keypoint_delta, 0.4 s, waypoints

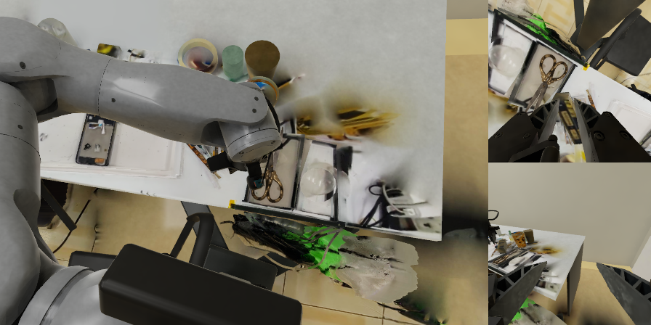R 515 641 -5, -17 27 95, 98 0 17, 78. L 0 755 202, 1 100 2, -94 1 -33, 24. Camera 864, 0 97 26, 100 0 0

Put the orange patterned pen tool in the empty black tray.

L449525495508500486485502508
